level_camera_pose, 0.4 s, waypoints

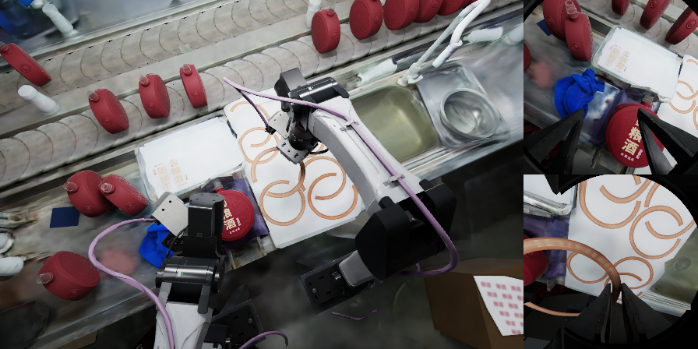R 90 595 241, 0 100 1, 70 -1 71, 13. L -167 570 71, -43 78 45, 63 -10 77, 72. Camera 764, 0 96 29, 100 0 0
R523649310500600501570499571013 L458643268457578545563490577072

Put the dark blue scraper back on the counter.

R523649310500600501570499571010 L439641265452578540553489584068
